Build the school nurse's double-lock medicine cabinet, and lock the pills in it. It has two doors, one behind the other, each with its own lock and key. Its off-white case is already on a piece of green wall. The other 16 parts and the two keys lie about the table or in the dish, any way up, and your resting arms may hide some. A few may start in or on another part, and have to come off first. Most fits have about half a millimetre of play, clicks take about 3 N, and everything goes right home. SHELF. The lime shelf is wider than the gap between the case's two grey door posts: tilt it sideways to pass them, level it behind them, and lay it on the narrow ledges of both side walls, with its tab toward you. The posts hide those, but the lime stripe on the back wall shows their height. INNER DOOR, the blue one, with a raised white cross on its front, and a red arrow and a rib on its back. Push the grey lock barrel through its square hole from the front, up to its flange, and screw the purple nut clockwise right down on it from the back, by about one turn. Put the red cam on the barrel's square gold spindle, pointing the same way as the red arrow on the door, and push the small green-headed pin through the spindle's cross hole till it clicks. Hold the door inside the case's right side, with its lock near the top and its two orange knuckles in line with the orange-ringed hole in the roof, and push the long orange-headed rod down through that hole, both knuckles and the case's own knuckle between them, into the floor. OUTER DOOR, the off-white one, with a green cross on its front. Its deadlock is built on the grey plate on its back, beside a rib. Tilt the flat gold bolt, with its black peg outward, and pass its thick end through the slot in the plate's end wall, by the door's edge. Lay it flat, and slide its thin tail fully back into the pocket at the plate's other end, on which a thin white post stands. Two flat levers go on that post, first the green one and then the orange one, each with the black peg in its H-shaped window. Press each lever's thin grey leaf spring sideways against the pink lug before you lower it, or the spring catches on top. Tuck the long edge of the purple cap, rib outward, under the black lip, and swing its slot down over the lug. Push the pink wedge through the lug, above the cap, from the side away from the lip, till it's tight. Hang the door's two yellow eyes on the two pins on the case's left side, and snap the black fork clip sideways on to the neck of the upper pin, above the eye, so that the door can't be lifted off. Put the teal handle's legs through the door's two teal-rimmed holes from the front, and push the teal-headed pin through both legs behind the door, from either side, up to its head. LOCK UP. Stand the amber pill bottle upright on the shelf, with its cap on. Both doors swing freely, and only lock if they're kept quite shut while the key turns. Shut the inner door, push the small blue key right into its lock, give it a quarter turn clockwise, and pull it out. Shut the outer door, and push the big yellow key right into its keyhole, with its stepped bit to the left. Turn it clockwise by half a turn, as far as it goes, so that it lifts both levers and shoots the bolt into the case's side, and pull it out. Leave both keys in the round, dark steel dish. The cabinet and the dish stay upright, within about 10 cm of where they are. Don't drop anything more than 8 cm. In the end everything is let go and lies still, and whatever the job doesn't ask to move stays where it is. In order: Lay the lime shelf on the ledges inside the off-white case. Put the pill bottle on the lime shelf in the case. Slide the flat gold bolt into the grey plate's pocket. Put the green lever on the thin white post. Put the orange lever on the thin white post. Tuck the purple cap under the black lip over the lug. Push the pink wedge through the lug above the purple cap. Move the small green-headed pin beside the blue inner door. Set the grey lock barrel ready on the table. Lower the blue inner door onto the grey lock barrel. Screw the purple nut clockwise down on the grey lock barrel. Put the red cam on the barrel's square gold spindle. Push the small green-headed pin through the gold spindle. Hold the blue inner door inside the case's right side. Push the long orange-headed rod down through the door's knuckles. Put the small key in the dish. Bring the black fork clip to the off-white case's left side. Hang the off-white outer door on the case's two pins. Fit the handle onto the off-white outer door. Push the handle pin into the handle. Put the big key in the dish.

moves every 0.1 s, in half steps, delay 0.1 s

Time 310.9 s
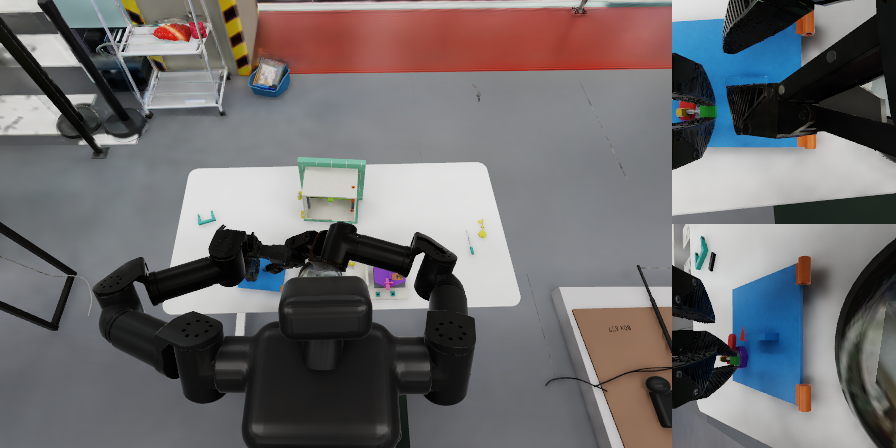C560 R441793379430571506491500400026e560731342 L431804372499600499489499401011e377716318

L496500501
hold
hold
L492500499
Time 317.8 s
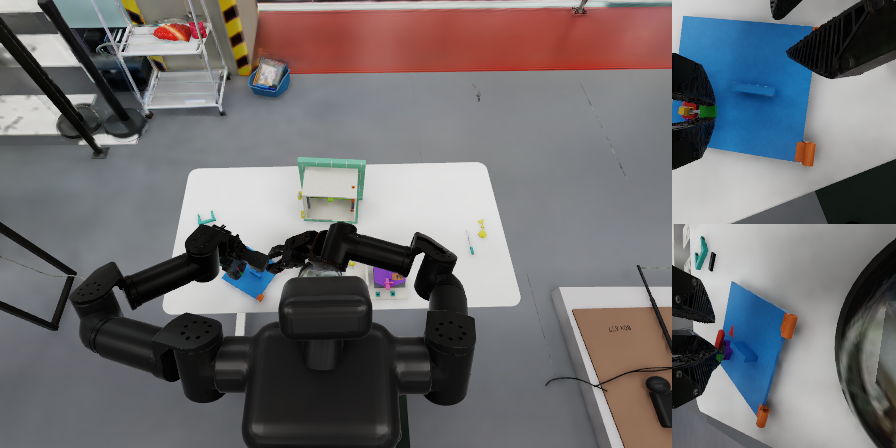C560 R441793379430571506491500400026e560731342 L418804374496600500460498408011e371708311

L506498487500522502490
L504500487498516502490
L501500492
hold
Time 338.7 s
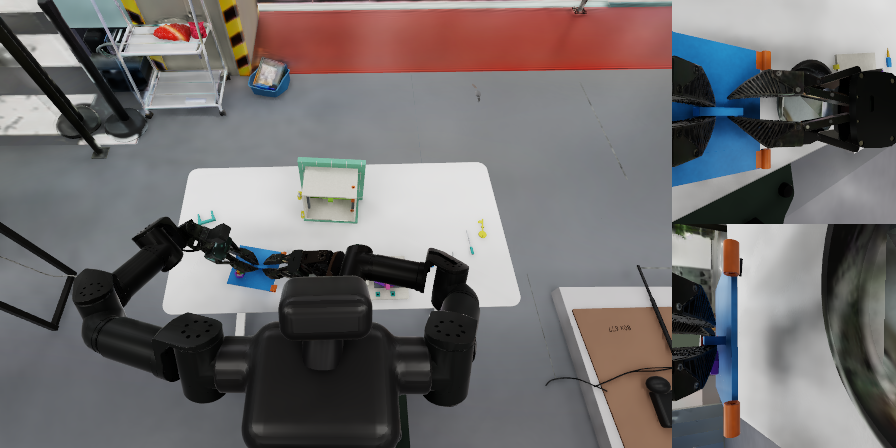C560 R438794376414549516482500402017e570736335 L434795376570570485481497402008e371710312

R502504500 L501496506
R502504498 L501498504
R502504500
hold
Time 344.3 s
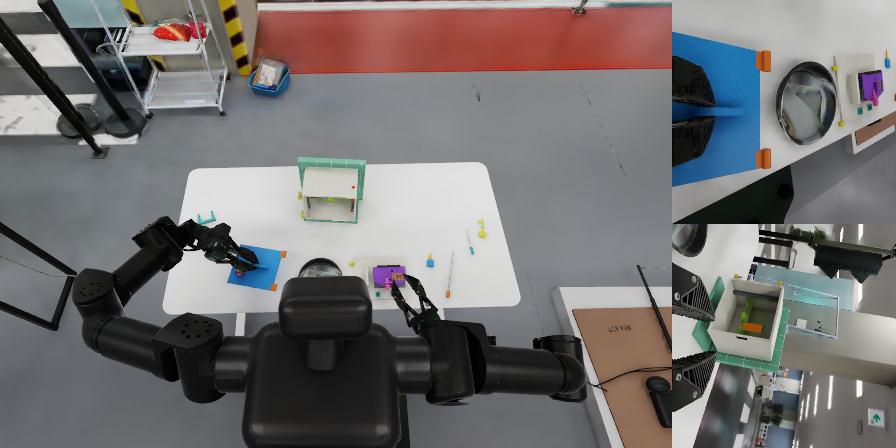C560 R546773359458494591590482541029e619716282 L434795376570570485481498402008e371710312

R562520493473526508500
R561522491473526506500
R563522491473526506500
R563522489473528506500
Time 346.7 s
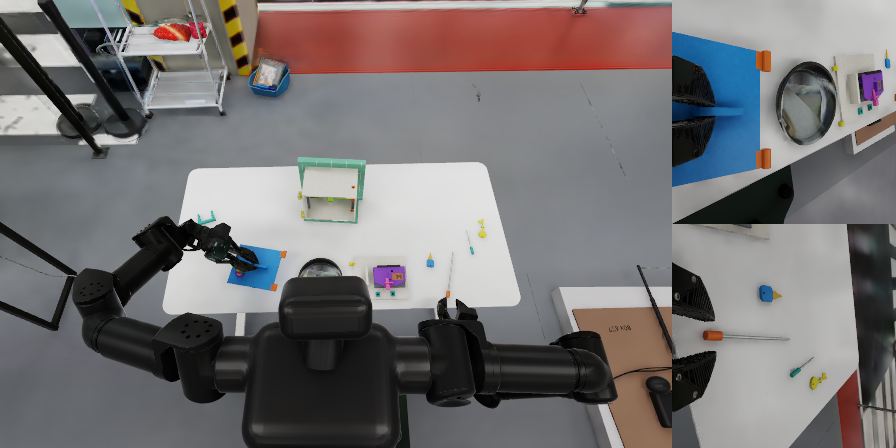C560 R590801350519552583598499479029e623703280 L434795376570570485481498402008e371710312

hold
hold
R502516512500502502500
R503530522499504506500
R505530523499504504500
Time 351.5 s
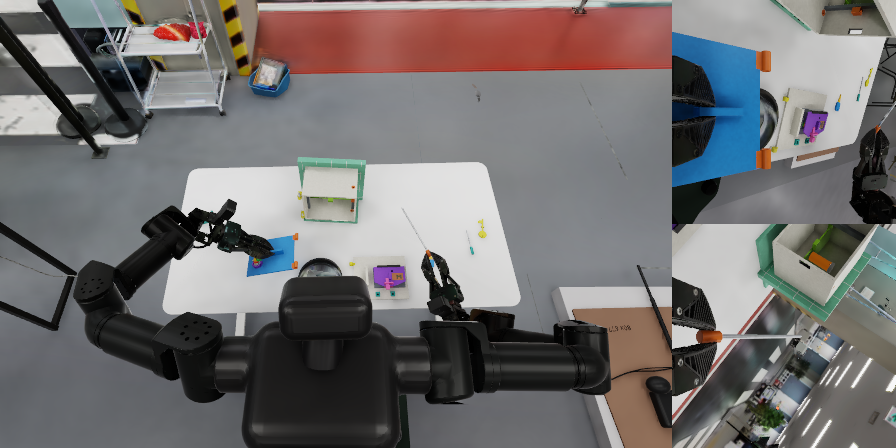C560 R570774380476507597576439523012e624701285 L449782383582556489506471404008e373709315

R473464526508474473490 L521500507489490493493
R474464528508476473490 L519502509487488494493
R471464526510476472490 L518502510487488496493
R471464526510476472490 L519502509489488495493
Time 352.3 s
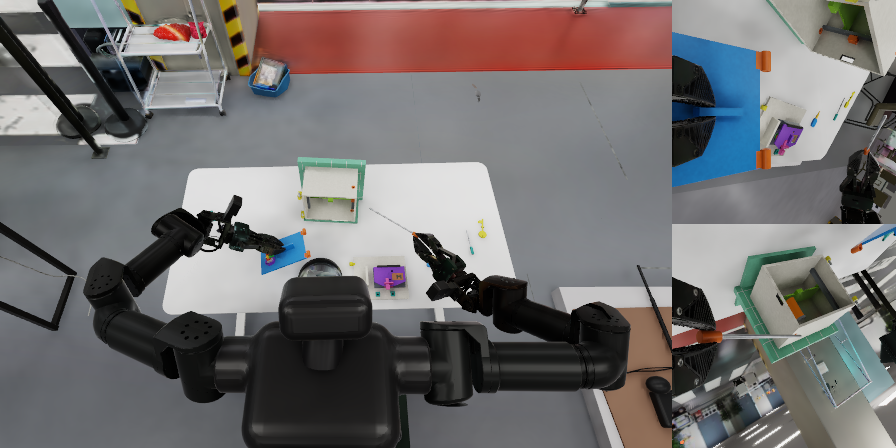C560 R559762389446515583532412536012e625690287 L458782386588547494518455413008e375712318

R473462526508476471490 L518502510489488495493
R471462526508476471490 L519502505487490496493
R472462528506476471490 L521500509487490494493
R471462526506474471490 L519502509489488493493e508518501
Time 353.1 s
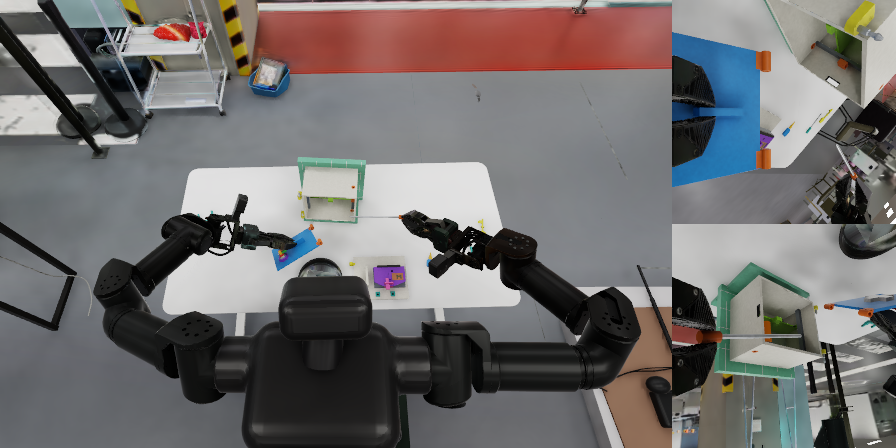C560 R548751398431538561478408533012e625690290 L467782390592539501527440425008e378717319

R472458530508476473490 L519502509487488494493
R474460532508478473490 L519502509487488494493
R474458532510476472490 L519502507489490493493
R472456532508476473490e472560562 L517502508489490495493
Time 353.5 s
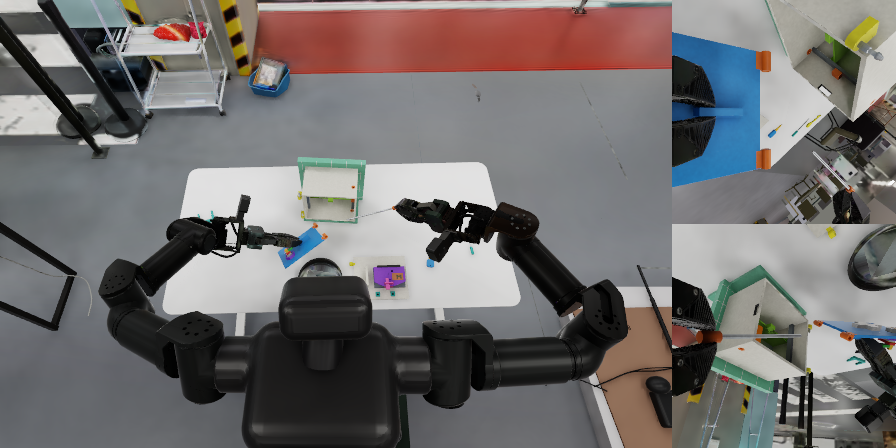C560 R543745403431552550453415523012e622698298 L471782392594535506530432433008e380719320

R472456534509478475490e466554573 L519502507487488496493
R472454534511478476490 L519500509487488494493
R474458534510476472490 L521502505487490494493
R472460532510476472490 L519502507489490493493
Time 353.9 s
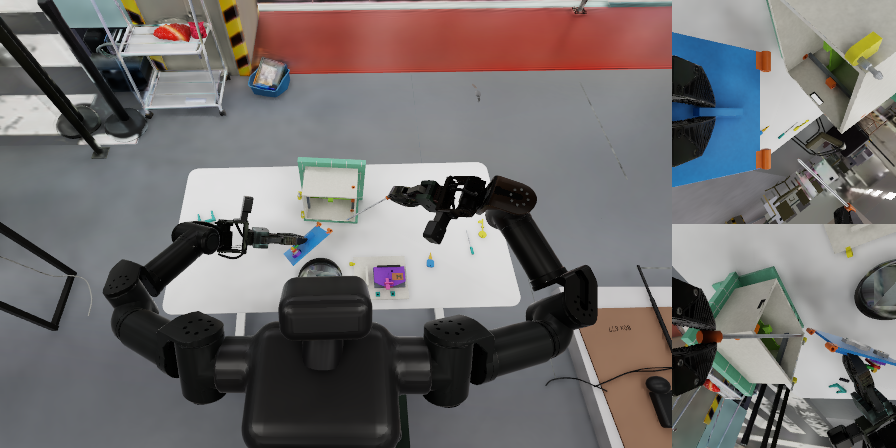C560 R538738409435564541433427509012e616706313 L475782394594532511532426441008e381720321

R470460532510476472490 L519502507489490493493
R470462530510476472490 L519502509487488494493
R470460530511476474490 L519502509487488494493
R470462532511476474490 L519502507489490495493
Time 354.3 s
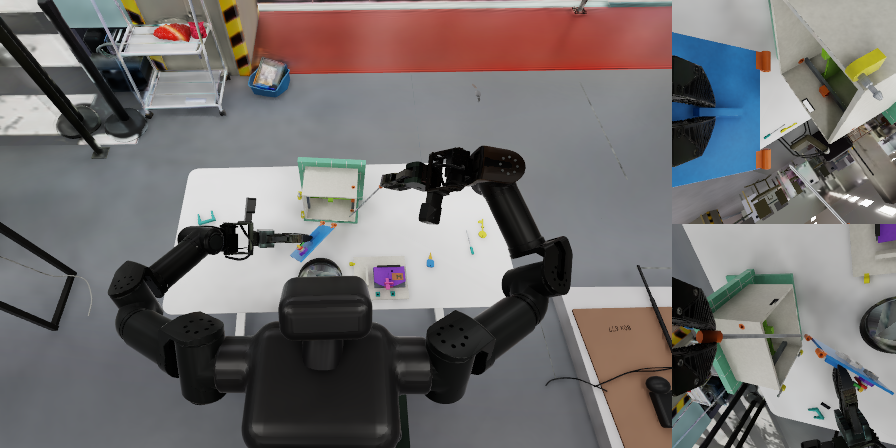C560 R532731414443575534419442491012e605703330 L479782396594529516533420451008e383723321

R470462532513474474490 L519502507489490495493
R470462532513474474490 L521500507487490494493
R472460534513476474490 L521502505487490494493
R470460532515476474490 L519502507489488493493
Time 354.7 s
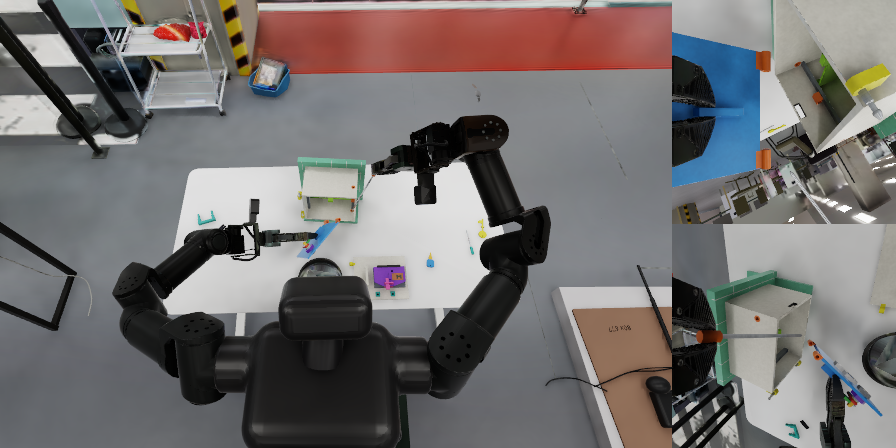C560 R526724420452582531413461470012e592693344 L484782398594527521533415460008e384725321

R468458533515476476490 L519502507489488493493
R464456533515474480490 L523500505489490493493
R467452535517474479490 L523498507489490493493
R473450538523470475490e455390496 L521498509489490493493
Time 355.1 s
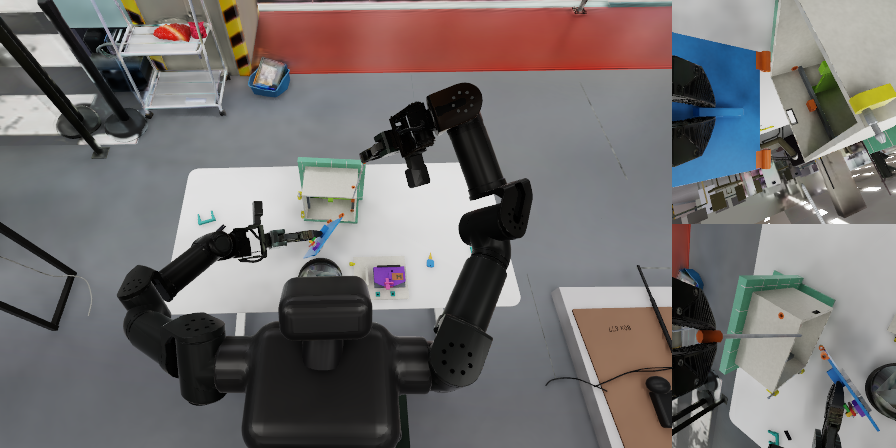C560 R519717426459586531415477452012e578678351 L488783400593525527533410470008e386728321

R469456539522468473490e451412497 L521500507489490493493
R467462539523470475490e453430494 L521500507487488494493e513522490
R477492523516480482490e479466497 L517500504491492495493e511520490
R493522505507492491490 L512496500495496495493
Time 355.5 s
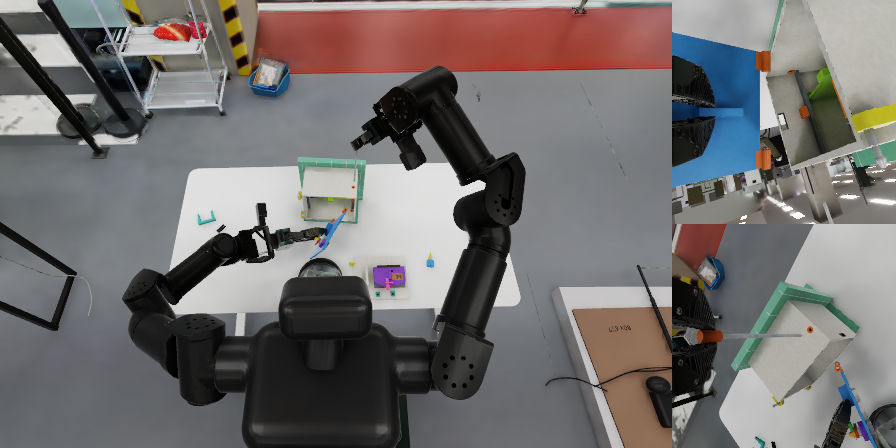C560 R514711433465587536424496436012e571664351 L492783402592524532531407480008e388731320

R504536501 L506498503495496497493
R498528500 L506500501
R494520499e509490495 L506500501
R496516499e509484491 L504500501498498498493
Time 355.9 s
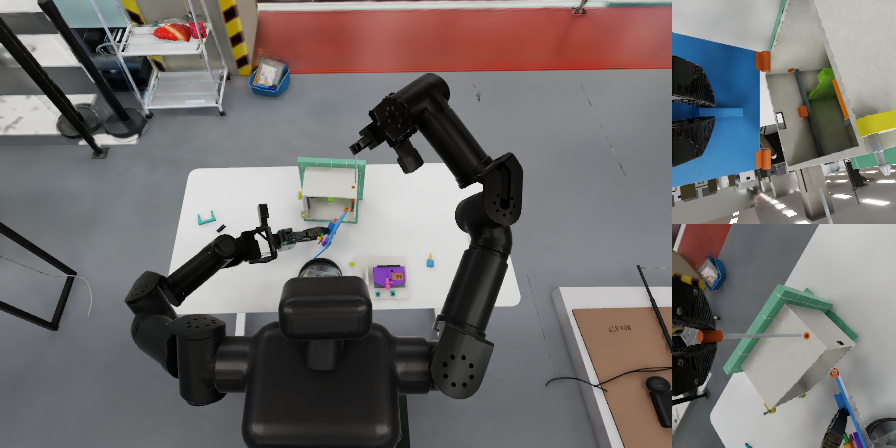C560 R513716434466587536425498434012e572665351 L493783402591523533530406483008e389732319

R506514503 L502500502
R502516502 L504500499498498498493
R496516501 L504498499
R498514500 L504498499
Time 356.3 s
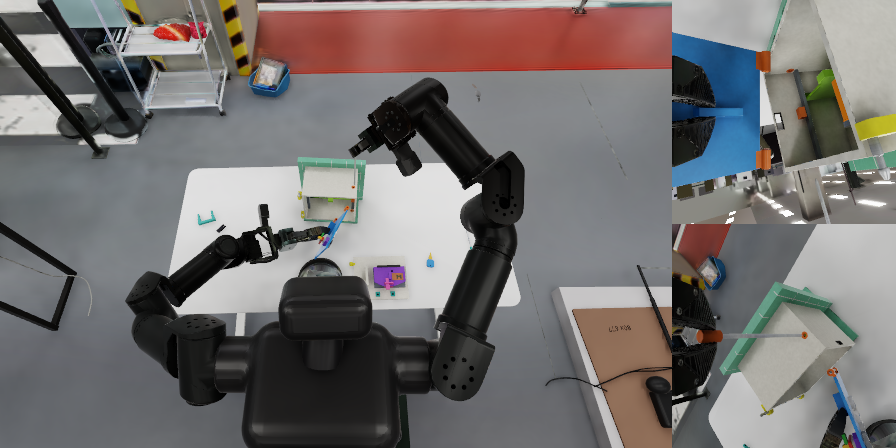C560 R513719434467587537425499434012e573663350 L494783403591523534530406484008e389732319

R498506498e503488495
Re503486494
hold
hold
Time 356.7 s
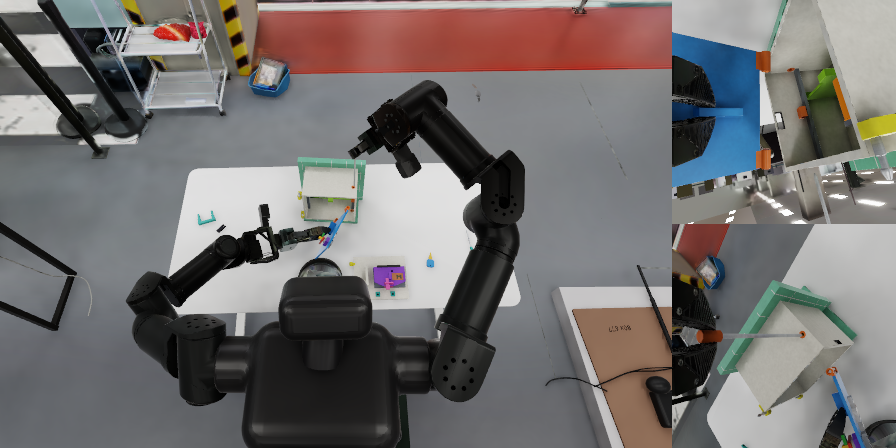C560 R513720434467587536425499434012e574663349 L494783403591523534530406485008e389733319

hold
hold
hold
hold
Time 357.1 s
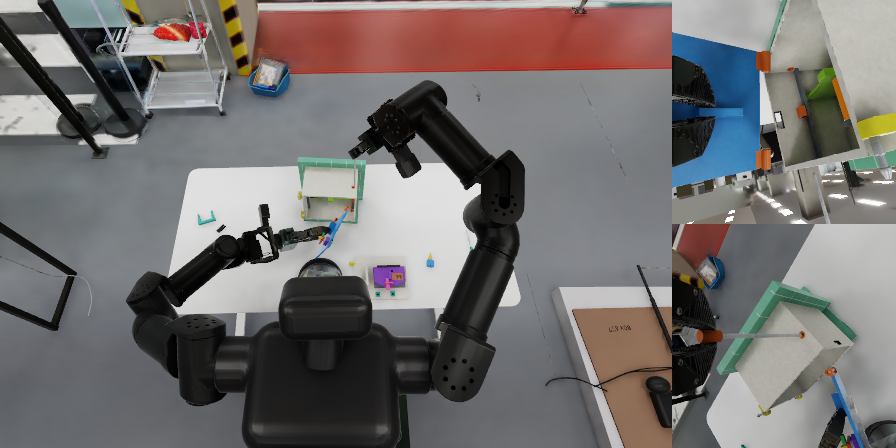C560 R513720434467587536425499434012e574663349 L494783403591523534529406485008e390733320

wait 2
L502502518
L503502536498498500493
L503498548
L501500548
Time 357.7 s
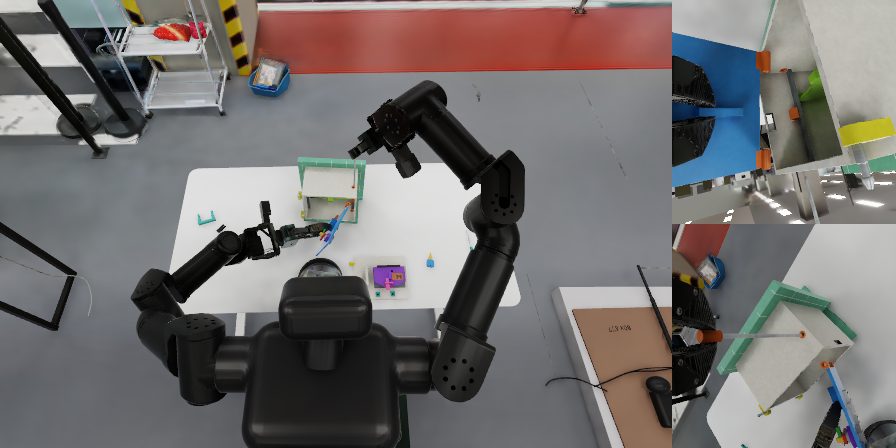C560 R513720434467587536425499434012e574663349 L495783407591523535529405486008e392733322

L502500544500500498493
L502500542
L506502525495500491493
L510502511492500483493
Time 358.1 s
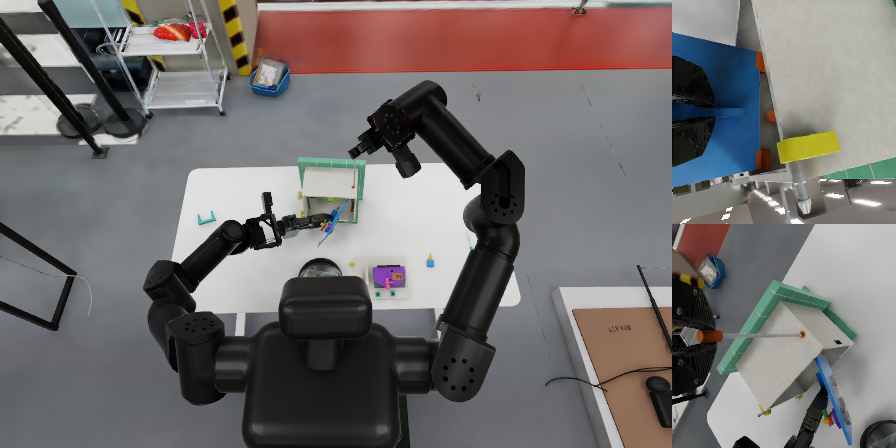C560 R513720434467587536425499434012e574663349 L496783415591521534527405487008e398733329

L510506503491498481493
L510504503491498481493
L510504501489500479493
L512504502489500479493
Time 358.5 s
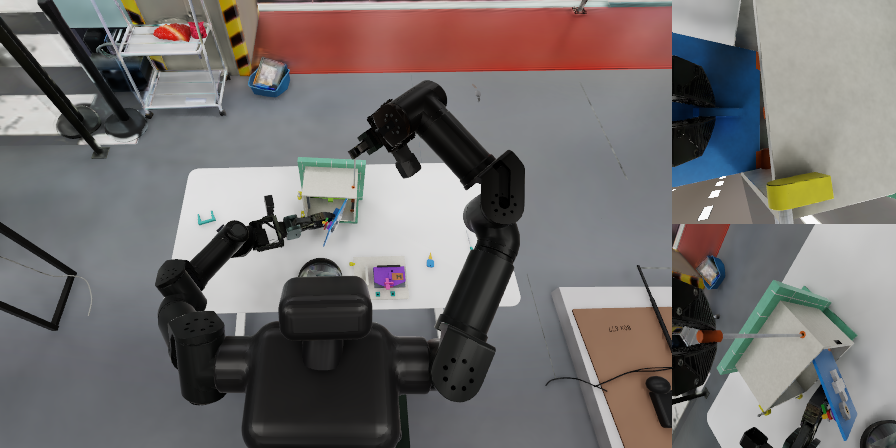C560 R513720434467587536425499434012e574663349 L498783416594510534513401493008e405735331

L511502507489500481493
L511502505491500481493
L511502507494498489493
L511502507
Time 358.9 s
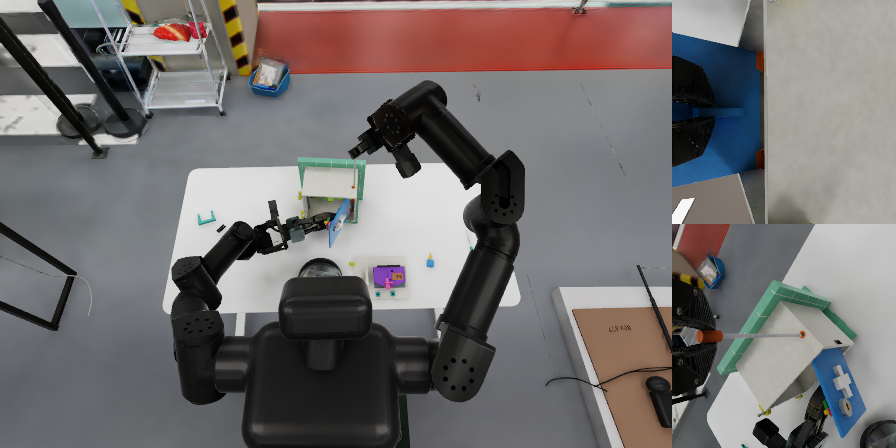C560 R513720434467587536425499434012e574663349 L501783416594499533499400500008e413736335

L511500505
L511500507
L513500508
L509500507
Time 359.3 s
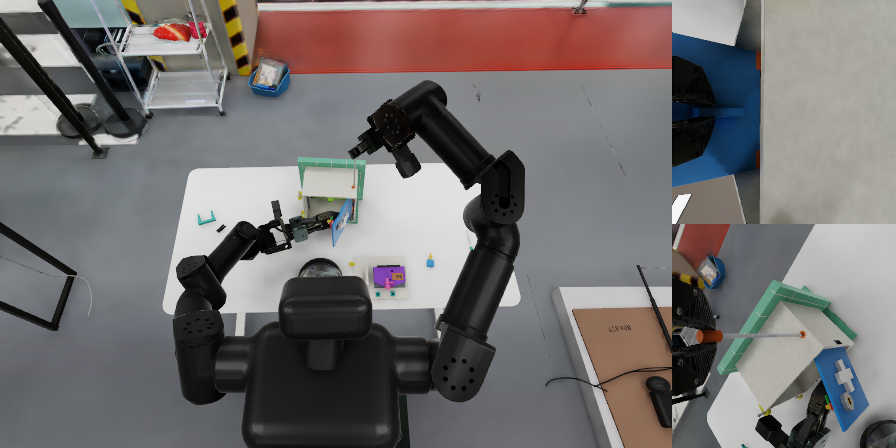C560 R513720434467587536425499434012e574663349 L504783417594499534498400501008e415736336

L503502504
hold
hold
hold
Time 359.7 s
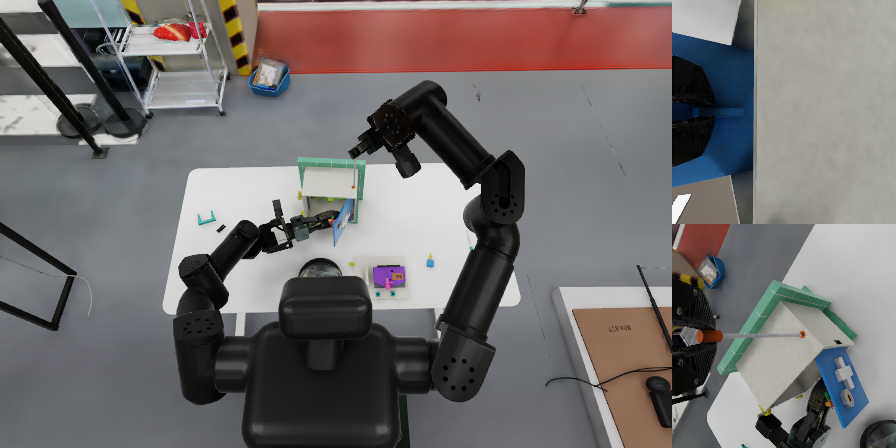C560 R513720434467587536425499434012e574663349 L504783418594499534498400501008e417736336

hold
R500508502502502502490
R499514504505508503490
R500520500502506502490
R498516498
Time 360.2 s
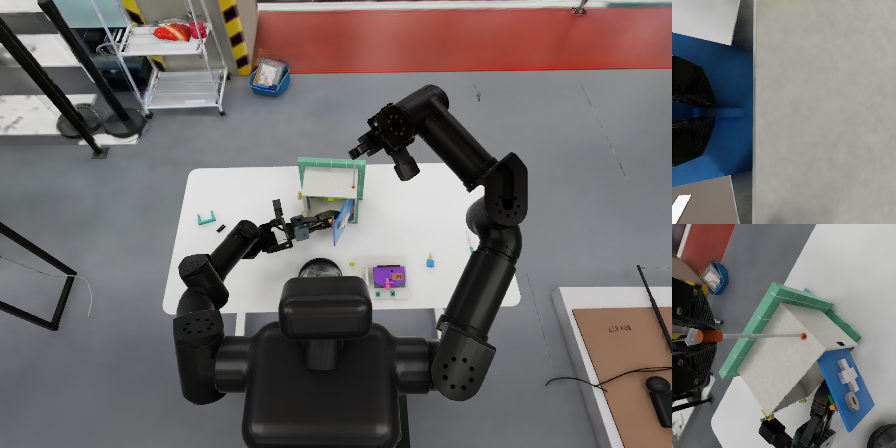C560 R513722434467586539423499436012e576664349 L504783418594499534498400501008e417736337

R500514500
R500514500e504494497
R502514500e503494495
R502512500
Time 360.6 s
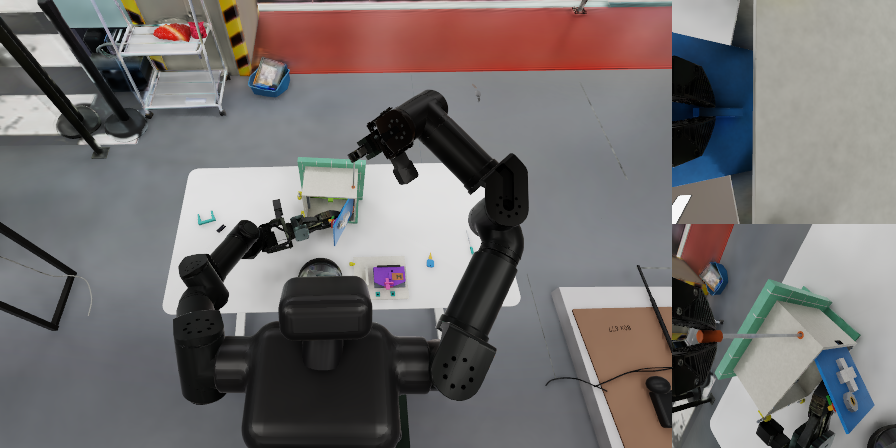C560 R513725434467586539423499436012e577665349 L504783418594499534498400501008e417736337

R500508500
R500506500
hold
hold
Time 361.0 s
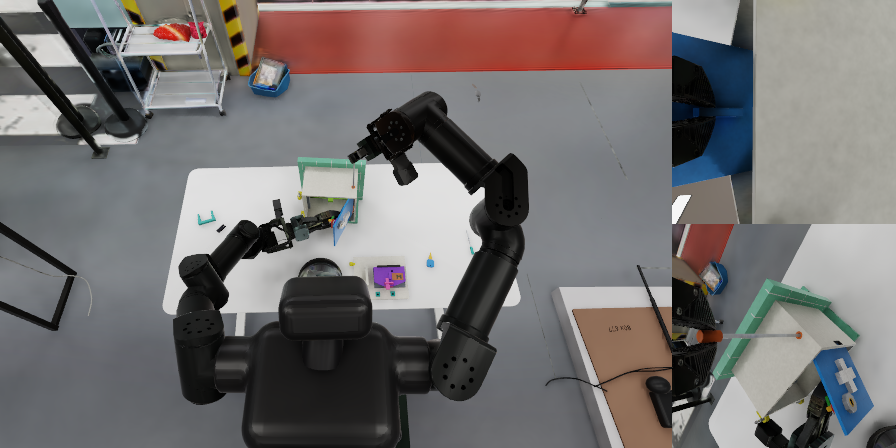C560 R513725434467586539423499436012e578666349 L504783418594499534498400501008e417736337

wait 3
R500524498500500500505
R500546498
R503560495
R504550497
R502534498
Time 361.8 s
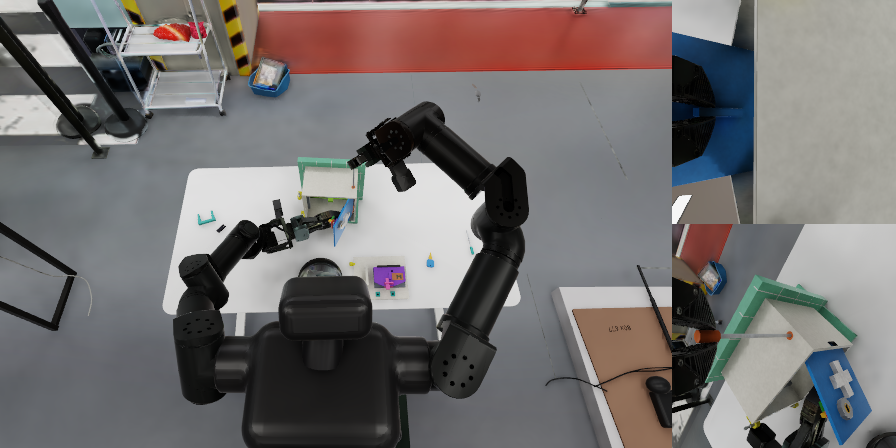C560 R513733434466585540423499436012e580669349 L504783418594499533498400501008e417736337

R501528496
R502526498
R502524498
R502520498
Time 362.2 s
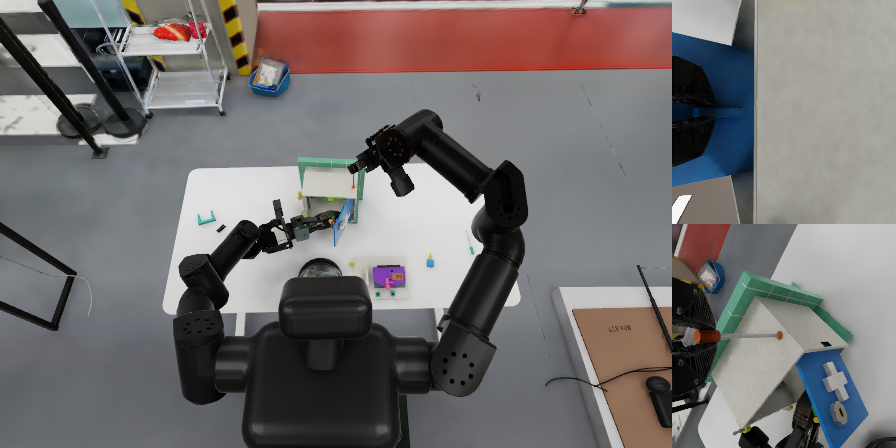C560 R513738434466585540423499436012e581672349 L504783418594499533498400501008e417736337

R502518498
R502518498
R502520498
R503526495
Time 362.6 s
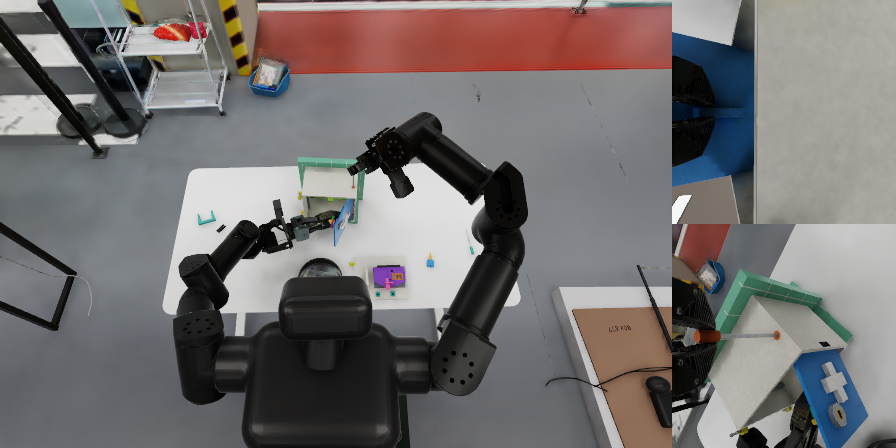C560 R513740435466585540423499436012e581673349 L504783418594499533498400501008e417736337

R503528495
R503528495
R505524495
R505524493
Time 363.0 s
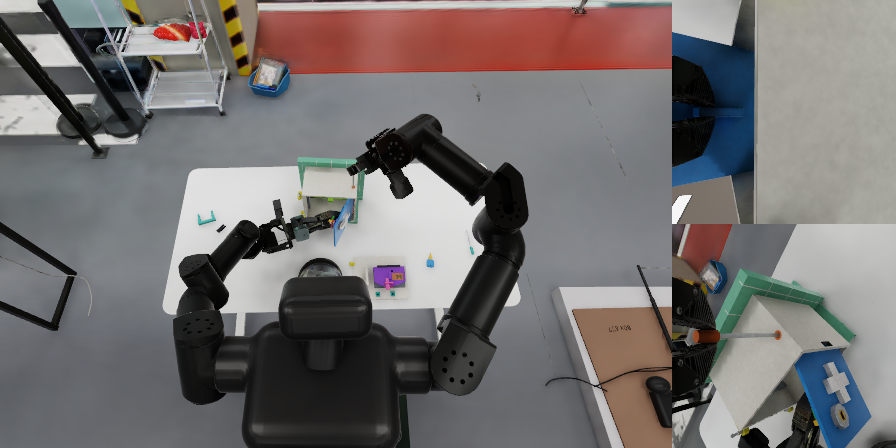C560 R512740435465584541423499436012e582674349 L504783418594499533498400501008e417736337

R505522493
R505522493
R505522493
R505522493
R505522493
R505522493
R505522493
R505522493
R505522493
R505520493
R505520495498510498500
R505518495500522500500
R505518495500524502500
R506516497500524502500
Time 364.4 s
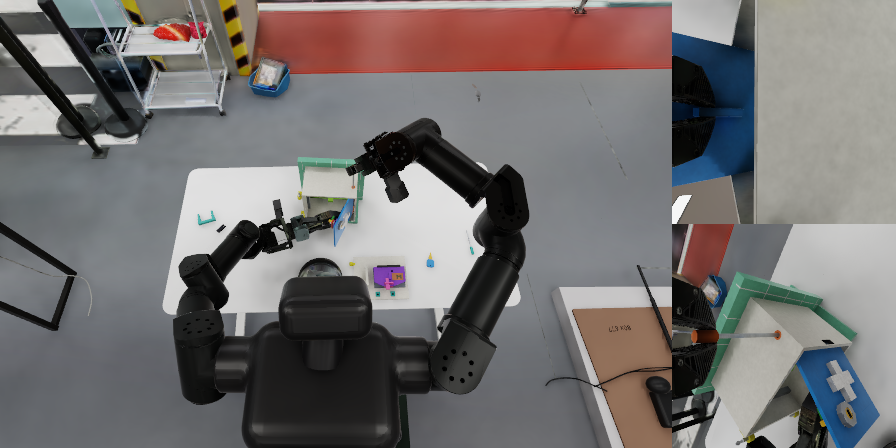C560 R512741435469584545417499445012e583676349 L504783418594499533498400501008e417736337

R504516497498514500500
R503516495
R503516495
R503516495
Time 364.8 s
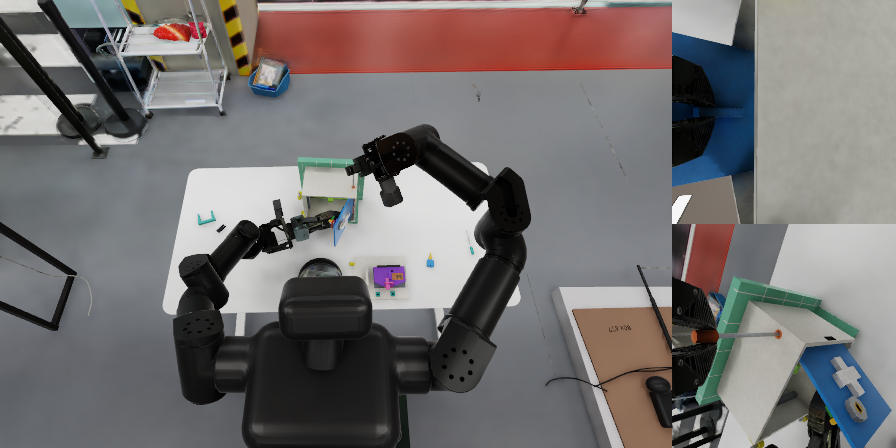C560 R512741435472583548412498452012e584677349 L504783418594499533498400501008e417736337

R503516495
R503516495
R503516495
R503516495
R503516495
R503516495
R503516495
R503516495
R503516495
R503516495 L498498500
R503516495 L498498498
R503516495
R503516495
R503516495
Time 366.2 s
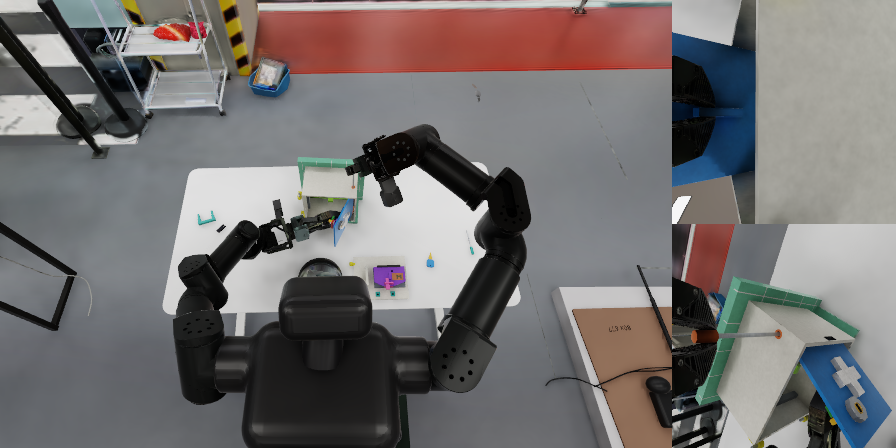C560 R512741435472583548412498452012e584677349 L504783418594499534499400501008e416736336

R503516495
R503516495
R503514495
R503512495
hold
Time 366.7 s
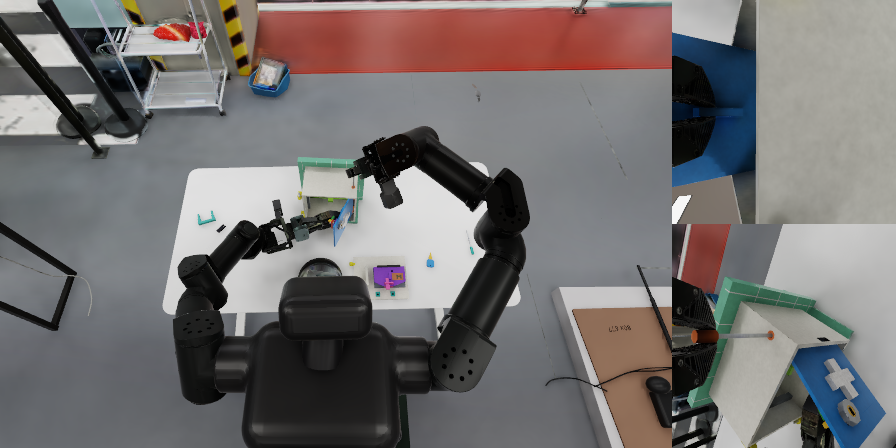C560 R513744435473584547412498452012e584678349 L504783418594499534498400501008e416736336

R500496500
R500496500
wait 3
R498500500502486502500
R498500500503474504500
R498502500502470502500
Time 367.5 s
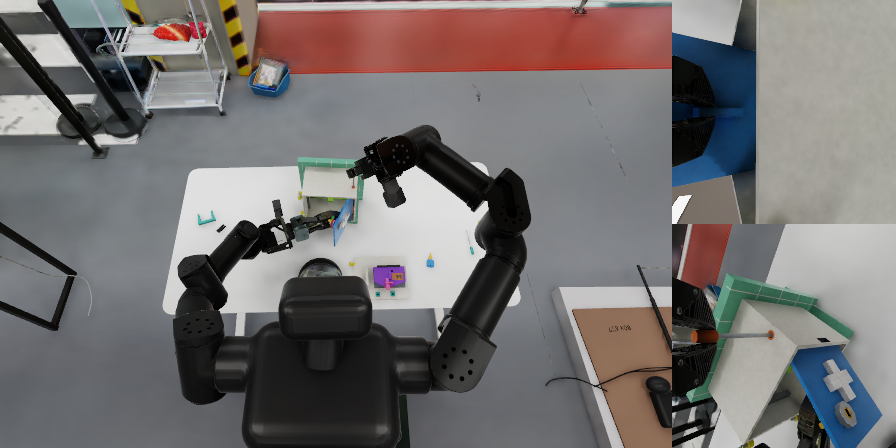C560 R513743435468583545416498446012e584678348 L504783418594499534498400501008e416736336

R498504500502468502500
R498504500502468502500
R498504498502470502500
R498502498502484502500
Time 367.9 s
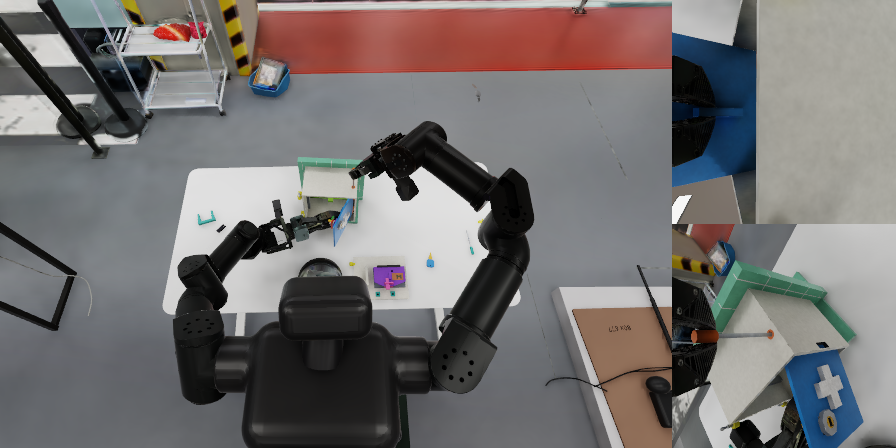C560 R513744434457582538431497428012e585677348 L504783418594499534498400501008e416736336

hold
hold
hold
hold
R498520500500498500500
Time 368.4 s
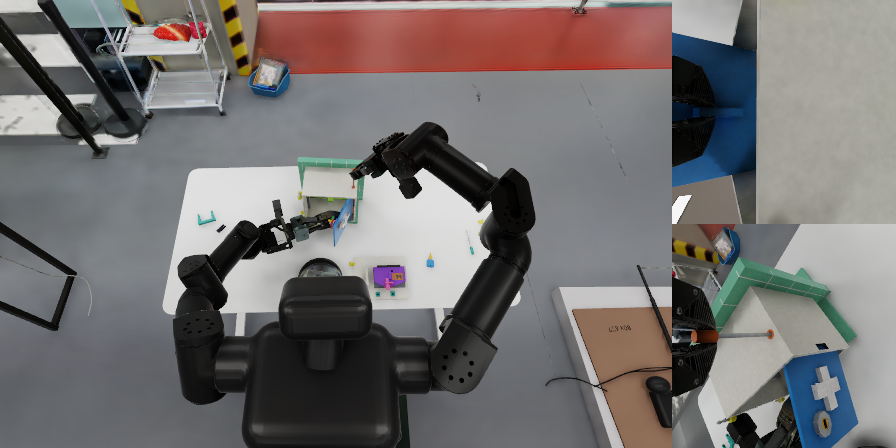C560 R513744434455582536434497425012e586677347 L504783418594499534498400501008e416736336

R498540500498496498500
R500550498
R500500500500500500500
R500500500
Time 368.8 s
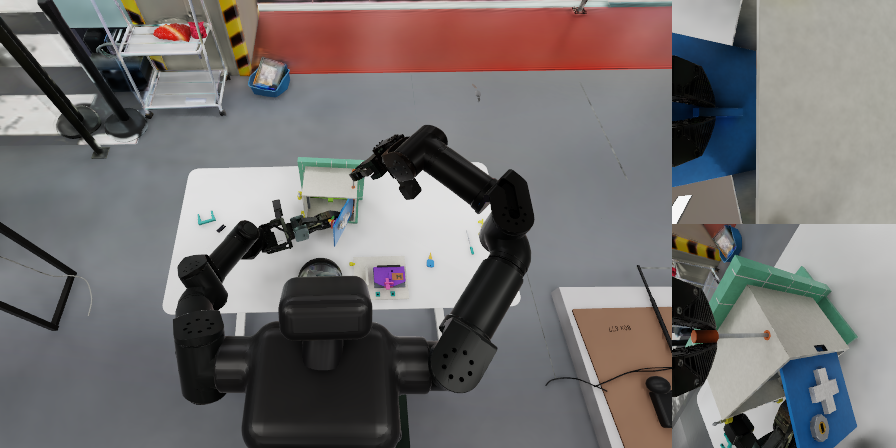C560 R512747435455582536435498424012e586678347 L504783418594499534498400501008e416736336

R500490502
hold
hold
hold
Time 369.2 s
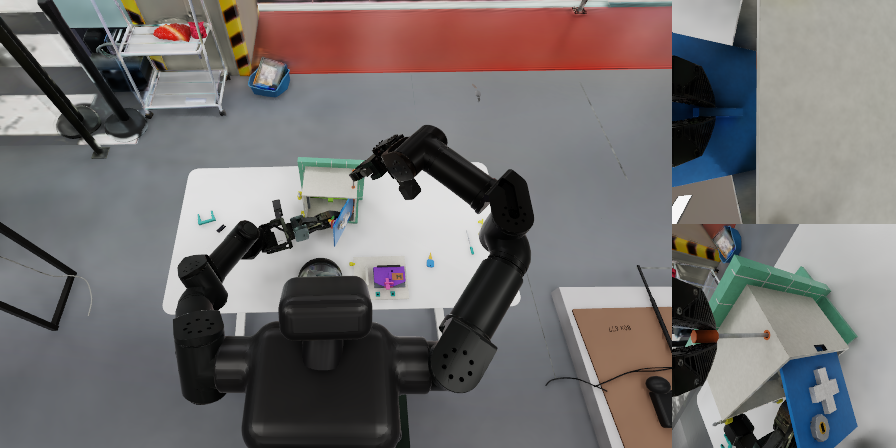C560 R512746435455581536435498424012e586678347 L504783418594499534498400501008e416736336

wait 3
R500502500500512500500
R500506502500524500500
R502506500498528498500
R502508500498528498500
R502510500498530498500
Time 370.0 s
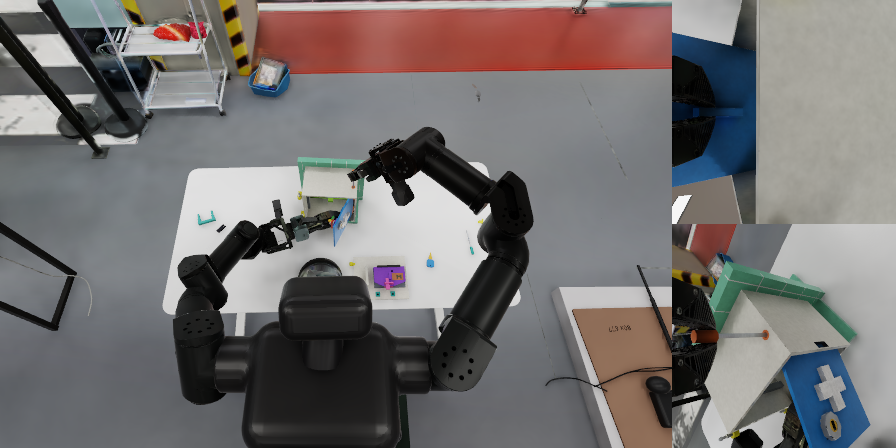C560 R512747435462582543423497436012e586680348 L504783418594499534498400501008e416736336

R502512500498530498500
R502510500500516500500
R500510500
R500506500
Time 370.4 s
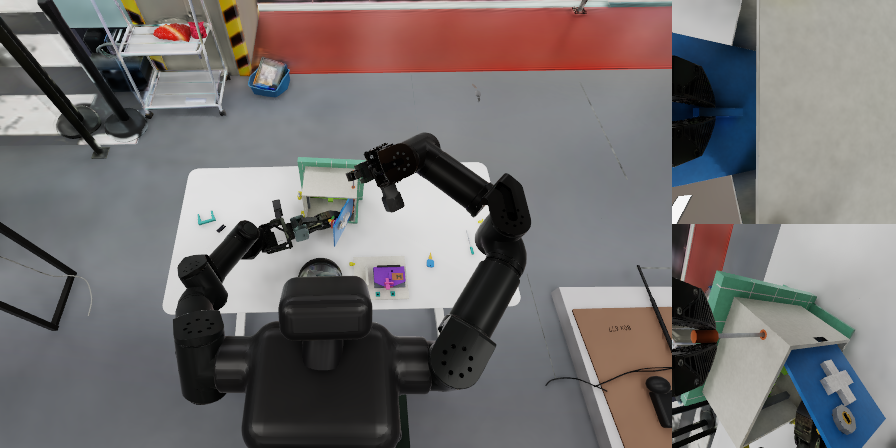C560 R512748435469582548414497449012e586682348 L504783418594499534498400501008e416736336

hold
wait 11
R500502498500486498500
R498506498500472498500
R500506498498470500500
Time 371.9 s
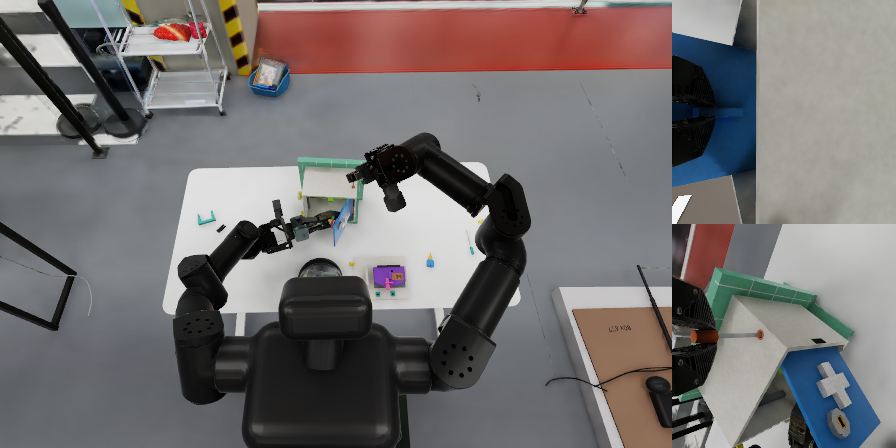C560 R512749435466582546418498443012e586682348 L504783418594499534498400501008e416736336

R500508498498470500500
R498510498500470498500
R497510496500470498500
R498508498498482500500
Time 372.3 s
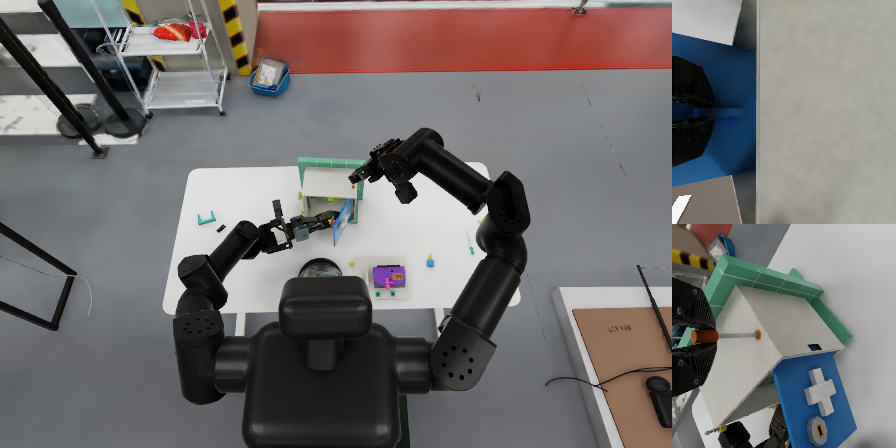C560 R512750435457582537433498426012e585680348 L504783418594499534498400501008e416736336

R500504498
hold
hold
hold
